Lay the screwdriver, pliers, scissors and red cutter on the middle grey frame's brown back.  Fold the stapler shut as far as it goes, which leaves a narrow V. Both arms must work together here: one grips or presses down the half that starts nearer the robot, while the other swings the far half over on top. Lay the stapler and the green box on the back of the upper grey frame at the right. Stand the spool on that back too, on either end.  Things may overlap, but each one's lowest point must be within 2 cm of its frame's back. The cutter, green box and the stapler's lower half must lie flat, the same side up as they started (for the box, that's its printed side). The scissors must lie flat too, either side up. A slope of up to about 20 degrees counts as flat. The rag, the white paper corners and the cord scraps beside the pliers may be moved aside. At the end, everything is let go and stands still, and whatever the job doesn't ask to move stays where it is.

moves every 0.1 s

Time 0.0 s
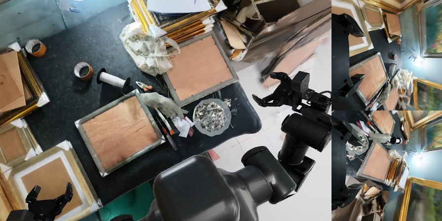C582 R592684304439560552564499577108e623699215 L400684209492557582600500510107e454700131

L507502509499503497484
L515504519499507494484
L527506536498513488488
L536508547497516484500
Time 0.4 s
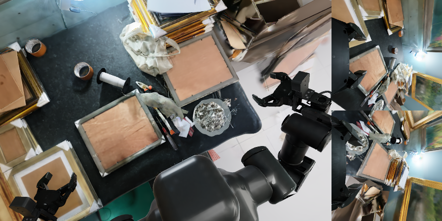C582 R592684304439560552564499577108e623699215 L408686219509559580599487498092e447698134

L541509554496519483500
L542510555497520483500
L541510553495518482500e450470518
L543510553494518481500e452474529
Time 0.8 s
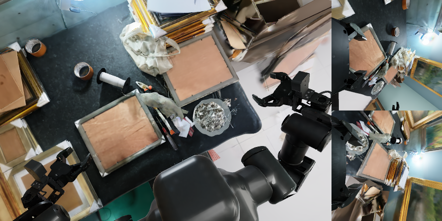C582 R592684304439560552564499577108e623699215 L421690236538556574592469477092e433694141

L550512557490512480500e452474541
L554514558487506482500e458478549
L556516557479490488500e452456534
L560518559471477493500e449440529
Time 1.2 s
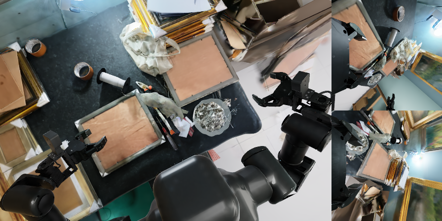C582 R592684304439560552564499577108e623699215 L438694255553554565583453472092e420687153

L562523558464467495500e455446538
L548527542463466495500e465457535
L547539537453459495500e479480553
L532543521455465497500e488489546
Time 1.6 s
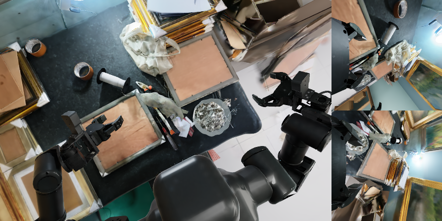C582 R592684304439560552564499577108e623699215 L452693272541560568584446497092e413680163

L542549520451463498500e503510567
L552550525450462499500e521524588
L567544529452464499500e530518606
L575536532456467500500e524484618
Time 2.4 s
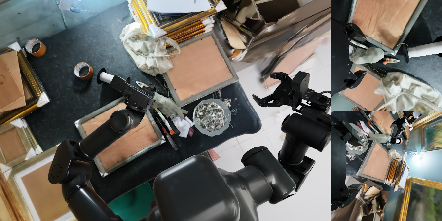C582 R592684304439560552564499577108e623699215 L484713293510598517549480585092e424670218

L503503508496495503500
L502501502
hold
hold
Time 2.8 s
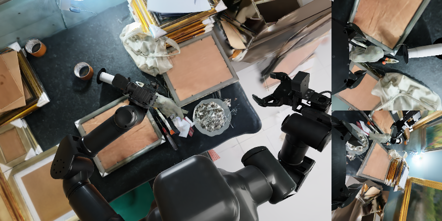C582 R592684304439560552564499577108e623699215 L484714294508599515547483587092e426668221

hold
L500510501498501501500
L499521502496501502500
L499530502496501502500
L500534501496501502500e505495507
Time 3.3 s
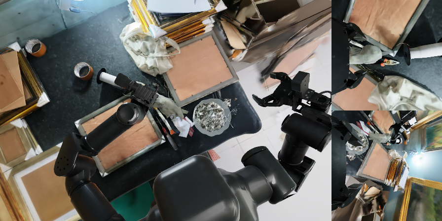C582 R592684304439560552564499577108e623699215 L485722295507599511548487587092e428669222

L500533501497501501500e503493507
L498528503
L500524502
L502522501
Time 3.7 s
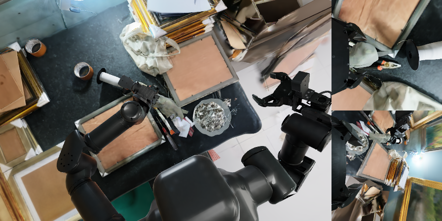C582 R592684304439560552564499577108e623699215 L485733296506599509549489587092e429669224

L501512500500500501465e502497503
L500505499500500501465e499494503
L499499501500501501473
L499501499499500500488
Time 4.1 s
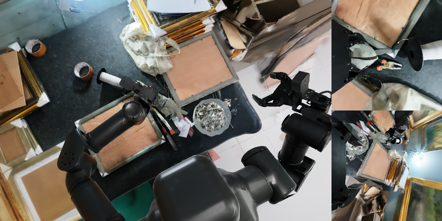C582 R592684304439560552564499577108e623699215 L485735296505599509549489587064e429668225

L499502499500500500492
L499502499500500500494
L499501499500500500494
L499501499500500500494
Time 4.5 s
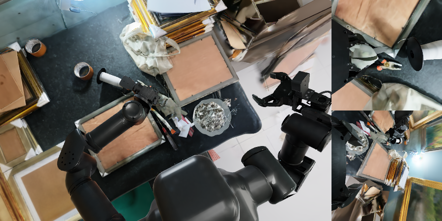C582 R592684304439560552564499577108e623699215 L485735296505599509549489586063e429668225

L499501499500500500504
hold
hold
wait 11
L500497500504500497500
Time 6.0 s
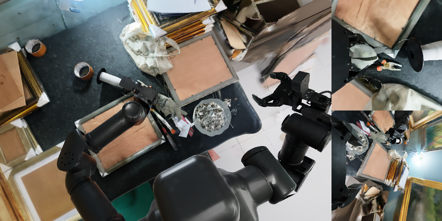C582 R592684304439560552564499577108e623699215 L485735296506599510549488586063e428668223

L499494499508500495500
L497487498516500490500
L497480499523500486500
L495477496525499485500
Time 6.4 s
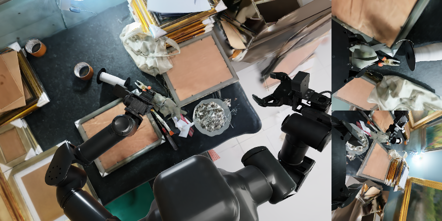C582 R592684304439560552564499577108e623699215 L483730296520592535545460580061e419670211

L497475495525500485500
L497476494519500488500
L496478495513500492500
L495473496509500495500
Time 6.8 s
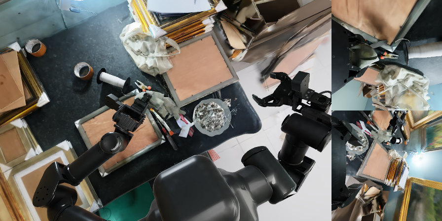C582 R592684304439560552564499577108e623699215 L481722293532577556537436567060e411671195

L493469495506500496500
L492466495505500497500
L491466496504500498500e493494484
L491467495e494494487
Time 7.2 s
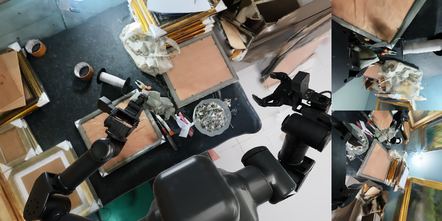C582 R592684304439560552564499577108e623699215 L478713290534573559535432564060e408668189

L490468494501500500500
L489468493
L489466494
L489467493501500501500
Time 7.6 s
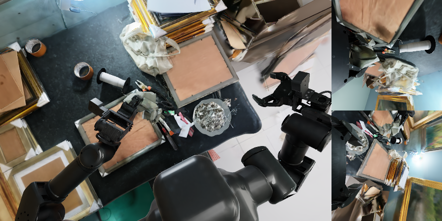C582 R592684304439560552564499577108e623699215 L474702286534574558535433565060e405664184

L489467493
L491470495e497496492
L492475496501500501500e499500493
L497486499
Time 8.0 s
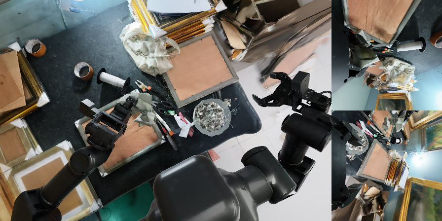C582 R592684304439560552564499577108e623699215 L469692283533575558536434566060e404661180

L499492501
L501496501
L501496501
L501496501
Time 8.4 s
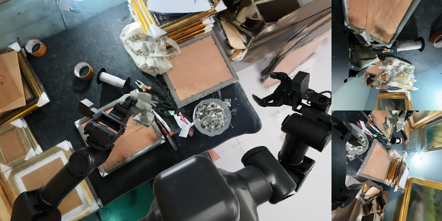C582 R592684304439560552564499577108e623699215 L469692283533575558536434565060e404661180

L501496502
L501497501
L501498501
hold
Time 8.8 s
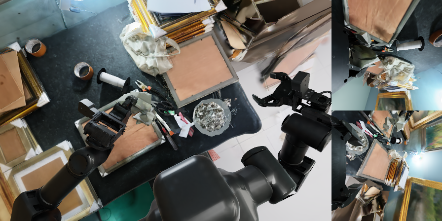C582 R592684304439560552564499577108e623699215 L469691283533575558536433565060e404661180

hold
hold
hold
hold
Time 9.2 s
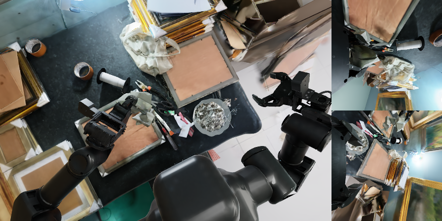C582 R592684304439560552564499577108e623699215 L469691283533574558536433565060e404661180

hold
hold
hold
hold
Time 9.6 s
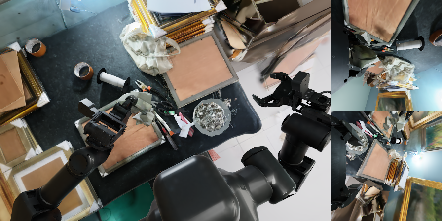C582 R592684304439560552564499577108e623699215 L469691283533574558536433565060e404661180

hold
hold
hold
hold
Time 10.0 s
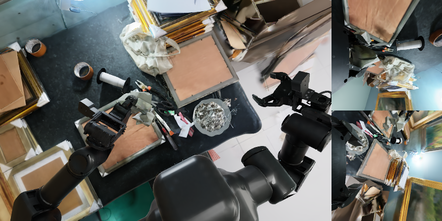C582 R592684304439560552564499577108e623699215 L469691283533574558536433565060e404661180

hold
hold
hold
R491502500497497502460 L488498499
R483504500493494504460 L476496498
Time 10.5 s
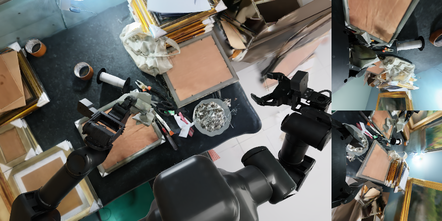C582 R590684304437560549562502578092e624698217 L467690283534574558536433565060e403660178

R465509501487487507460 L452495497500497501500
R453512502482482510460e519484538 L439495495500496501500
R443515501478479512474e514484546 L428497495499489502500e498489465
R441517499477478512485 L427499494498484502500e500492470
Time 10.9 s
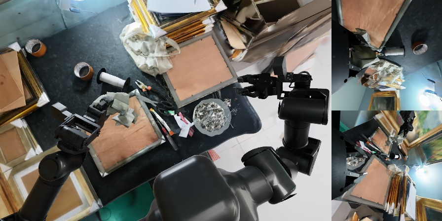C582 R574689303422559520543528586046e629694229 L447688281529575560533434567060e402654167

R439518497478479511500 L430502492497483502500
R440518496480481509500 L429503492497482502500
R440521495492490495500 L429502493497482502500
R440523495503498482500e512462548 L429502492497483502500
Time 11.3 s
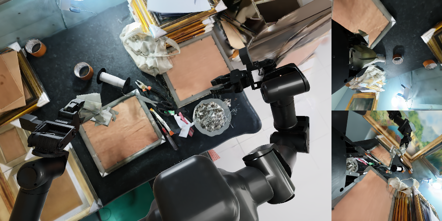C582 R549697302417554487520551584043e625691248 L415689278510578562515437577060e402649158

R437526489508500474500e507455558 L429502492497483502500
R429532484509501469500e493451572 L428502492497482502500
R420536478510502464500e482441585 L429502492497482502500e501506499
R415540474512503460500e461439594 L429502492498482503500e501511503
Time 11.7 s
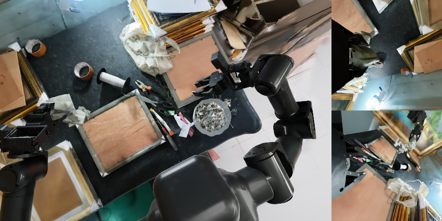C582 R531704300426566490525542587043e624684261 L387689274492580559497441580060e402649156

R414545472513506454500e436445599 L437515493498483502500
R415550472514508449500e409452598 L443525492497483501500
R421553473514510445500e392455592 L458536494498490500500
R428556475515510442500e377454584 L469542495499497500500
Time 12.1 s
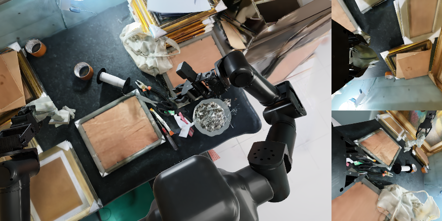C582 R509709295434575494530534589043e613680274 L367696273480581556484441579060e402653159

R446553480515508443500e384451572 L481549495
R464549486516506446500e395449558 L487552496e505524507
R487538496515504456500e423451542 L492554497e506527508
R502524504513502470500e453459527 L493553496
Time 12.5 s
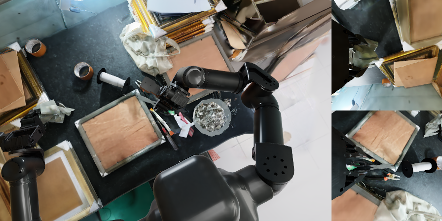C582 R493722288473596506546507589043e585670291 L360718272480581555484442580060e404662162

R505509507507500487500e482473513 L494540496
R502501505502500497500 L497531497
R501499502 L499516498499500499540
L501508498499500499540
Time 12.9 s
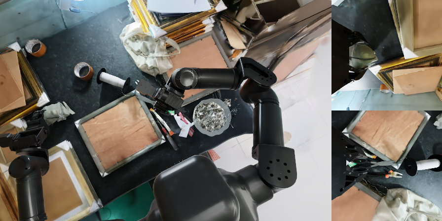C582 R494723289480597510546500589043e582664293 L359727271480581555483442580079e405666164

L500502498499500500534
L501502499499500500515
L501502499
hold
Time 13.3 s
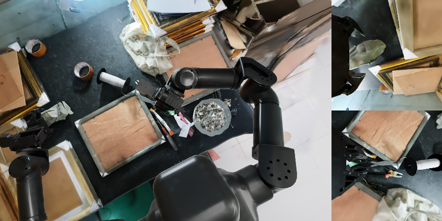C582 R494723289480597510546500589043e582664293 L359727271480582554483443580103e405666164

hold
hold
hold
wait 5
R494507501500497500500 L502490493
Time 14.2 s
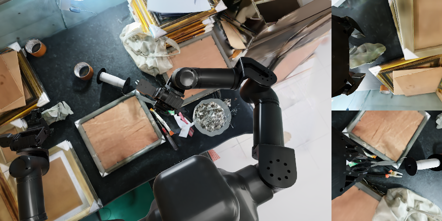C582 R494723289480597510546500589043e581664293 L359727271481582554483443580103e405664163

R489514503500494500500 L504480487
R488521503500494500500 L505465479
R490524502500495500500 L509459474
R494522500499497499500 L507465478
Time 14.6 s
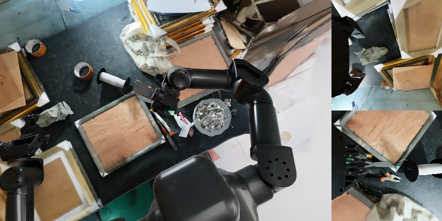C582 R490731291479597509539500592043e576667293 L362714262481582554483443580103e404654154

R498518499 L505476485
R500510499 L503489493
R501504498 L500495498
R500501499
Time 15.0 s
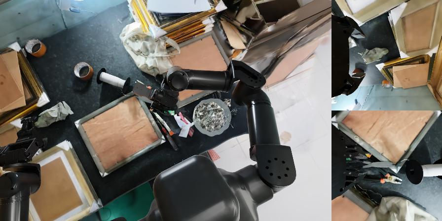C582 R490734291479597509539500592043e575669292 L363710259481582554483443581103e404648150

hold
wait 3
R500502500
R500502500
R500502500
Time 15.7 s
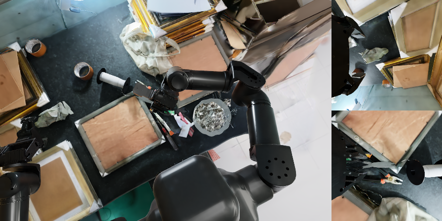C582 R490735290480598508538500592043e575669292 L363710259480582554483443580103e404648150

R499502500
R499503500
R500502500
R500502500
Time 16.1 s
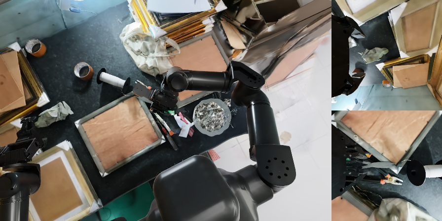C582 R489736290480598508538500592043e575670291 L363710259480582554483443580103e404648150

R500502500
R500503500
R500503500
R500503501
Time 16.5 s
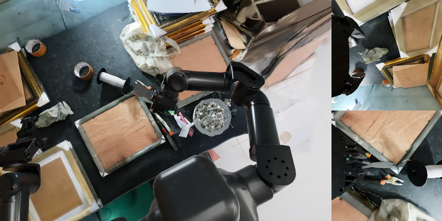C582 R489737290480598508538500592043e575670291 L363710259480582554483443580103e404648150

hold
hold
hold
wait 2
R500499500500500501460
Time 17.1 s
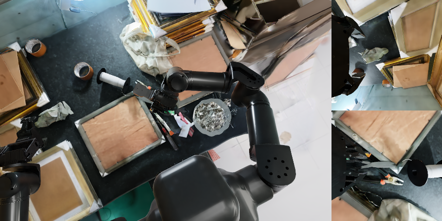C582 R489737290479598508538500592037e575670291 L363710259480582554483443580103e404648150

R500498500500500500460
R500498500500500500469
R500499500501500500476
R500499500501500500476
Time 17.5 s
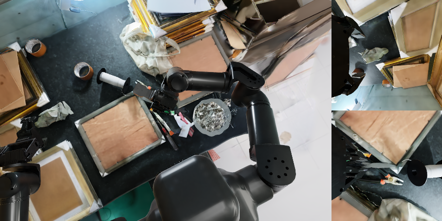C582 R489737290479597509538500592025e575670291 L363710259480582554483443580103e404648150

R500499500500500500476
hold
hold
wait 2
R500493500
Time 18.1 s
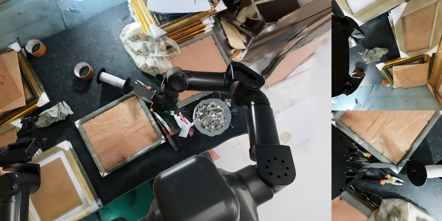C582 R489737290479597508538500592025e575670291 L363710259480582554483443580103e404648150

R500486500
R497478499
R494475497
R493479496
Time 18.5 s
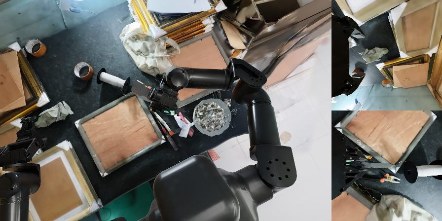C582 R489729289480598508539500592025e575666293 L363710259480582554483443580103e404648150

R492484495
R495492497
R497497498
hold
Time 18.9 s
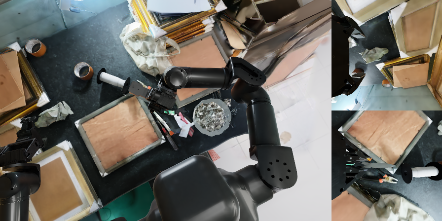C582 R487726289480598508539500592025e572665293 L363710259480582554483443580103e404648150

hold
R494500494500495500490
R487500489500490500490
R475500480500480501490
R466500474500473501490
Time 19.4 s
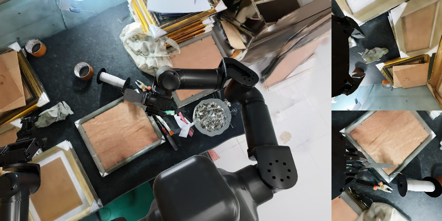C582 R483726284478598505524500597024e567664293 L363710259480582554483443580103e404648150

R458499467500468500490
R454498465501466500490e443488486
R455498464500468501490e454475490
R459498469502467500490e461460494
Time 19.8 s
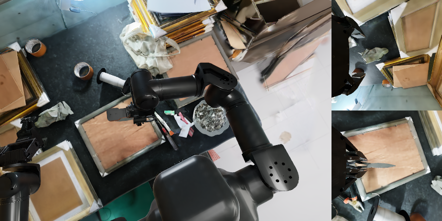C582 R465727270478597493478502598025e546660288 L363710259480582554483443580103e404648150

R467502474502471500490e468459495
R475505481503474500490e475463495
R488513493503486499490
R495518499502497499490
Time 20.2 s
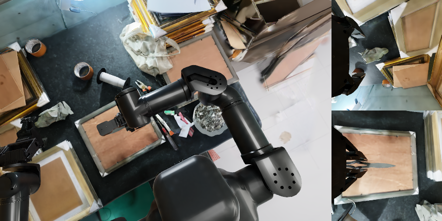C582 R457729263480597489453500588025e538650286 L363710259480582554483443580103e404648150

R498519499
R499518498
R500512499500500500514
R501505499500500500512
